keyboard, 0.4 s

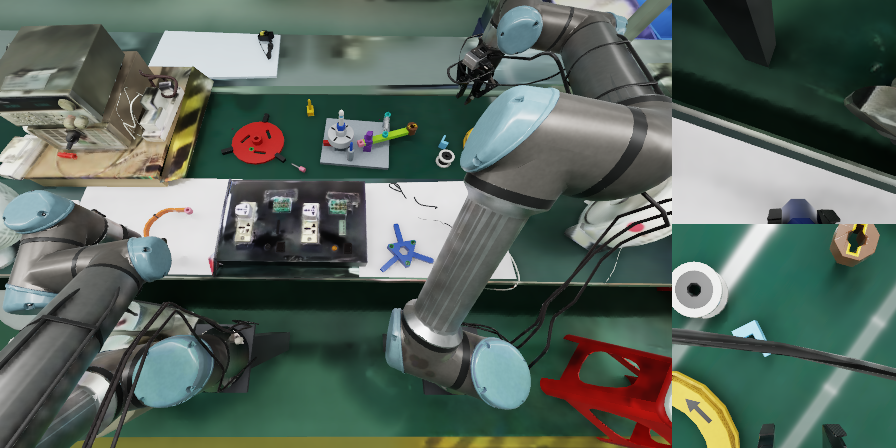R 417 600 689, 0 100 0, -58 0 82, 30. L -485 679 173, 1 100 0, -95 1 -31, 23. Camera 753, 0 93 38, 100 0 0

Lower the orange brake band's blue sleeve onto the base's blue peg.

R> x1 L> x23
